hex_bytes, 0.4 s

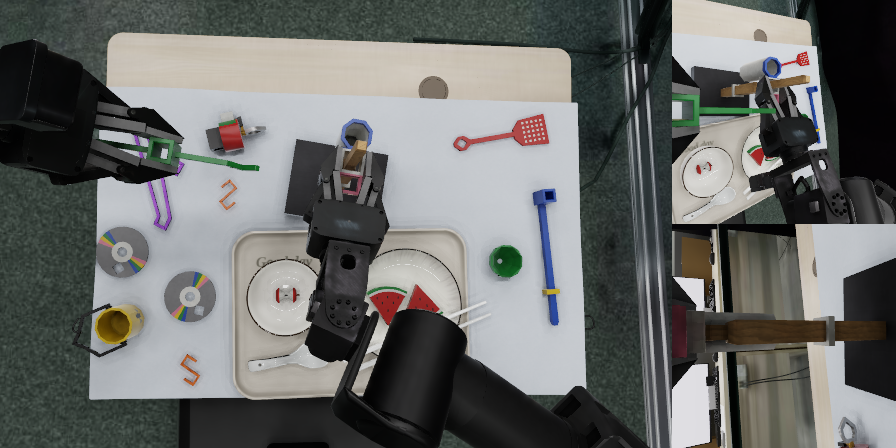R 70 632 109, 14 47 87, -99 -2 17, 30. L -123 497 94, 70 71 -10, -15 1 -99, 22. Camera 867, 8 100 6, 100 -8 0

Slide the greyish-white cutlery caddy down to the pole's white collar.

8717F983E800800800FFF800800800800800800FFF
